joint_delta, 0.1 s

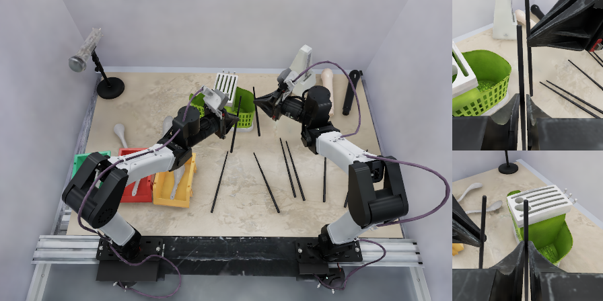R joints 12 91 53 34 -45 -3, 413 -87 245, 54 84 -5, 84 -54 0, 5. L joints -36 93 51 35 13 -7, 370 -15 216, 65 -75 -11, -74 -66 15, 5. Camera -152 11 975, 47 0 -88, 1 -100 0

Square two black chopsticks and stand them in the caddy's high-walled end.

R540500422762577594495 L547544468743601524495
